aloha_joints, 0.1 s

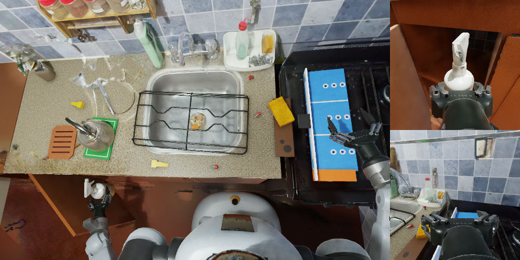R joints -104 59 70 134 41 -32 -22, 422 -345 574, 94 24 -26, 25 -97 1, 102. L joints 117 -68 -67 -70 -43 -12 22, 156 696 178, 78 39 -49, 45 -89 0, 78. Camera 148 7 1363, 26 16 -95, 3 -99 -16
[2.034, -1.195, -1.172, -1.219, -0.747, -0.214, 0.383, 0.77, -1.823, 1.025, 1.223, 2.336, 0.716, -0.565, -0.377, 1.00]

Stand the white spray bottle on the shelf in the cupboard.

[1.978, -1.193, -1.131, -1.159, -0.716, -0.230, 0.369, 0.37, -1.823, 1.025, 1.223, 2.336, 0.716, -0.565, -0.377, 1.00]
